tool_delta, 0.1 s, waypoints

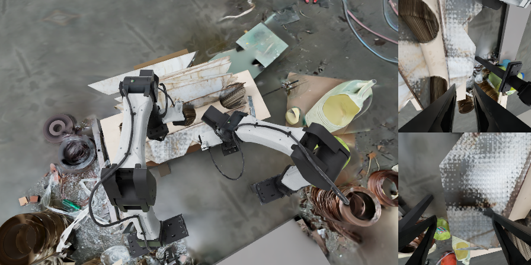R 97 873 221, -1 99 14, -33 -13 93, 97. L -135 755 199, 8 97 -24, 36 -25 -90, 32. Camera 892, 0 96 26, 100 0 0

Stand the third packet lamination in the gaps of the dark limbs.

R505500496499503503501 L500499499500500500501
